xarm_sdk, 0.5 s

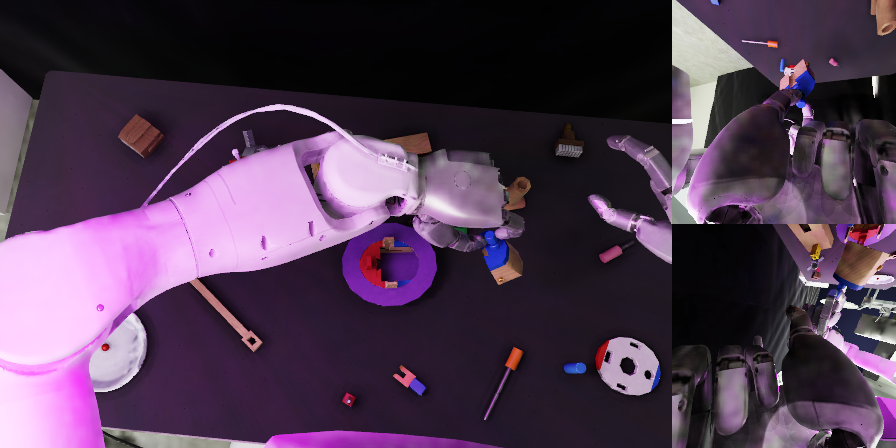R 501 -242 318, 60 61 -53, -64 -4 -77, 62, tips -55 -60 201, -52 -135 202, -24 -78 97, -4 -79 90, 16 -86 80. L 430 -127 236, -12 -46 -88, 45 -82 36, 11, tips -40 90 190, -40 109 191, -24 82 99, -5 83 92, 16 87 82. Camera 238 50 953, 26 3 -97, 11 -99 0
right.set_servo_cartesian([501.4, -242.5, 317.7, -124.4, 21.4, -58.5])
right.set_gripper_position(558)
right.move_thumb(-55.3, -59.7, 201.1)
right.move_index(-51.8, -135.0, 201.5)
right.move_middle(-24.5, -78.1, 96.7)
right.move_ring(-3.5, -79.3, 90.3)
right.move_little(15.7, -86.0, 80.0)
left.set_servo_cartesian([429.6, -127.0, 235.7, 157.6, 17.5, 21.5])
left.set_gripper_position(94)
left.move_thumb(-39.6, 89.8, 190.4)
left.move_index(-40.0, 108.9, 191.1)
left.move_middle(-24.4, 81.7, 99.0)
left.move_ring(-4.6, 82.8, 92.3)
left.move_little(15.7, 87.2, 81.8)

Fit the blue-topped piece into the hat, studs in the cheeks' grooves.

right.set_servo_cartesian([501.4, -242.6, 317.7, -124.3, 21.3, -58.6])
right.set_gripper_position(583)
right.move_thumb(-55.2, -59.9, 201.1)
right.move_index(-51.7, -134.7, 201.5)
left.set_servo_cartesian([421.8, -37.6, 144.8, 177.4, -7.3, 10.7])
left.set_gripper_position(0)
left.move_thumb(-39.7, 89.7, 190.5)
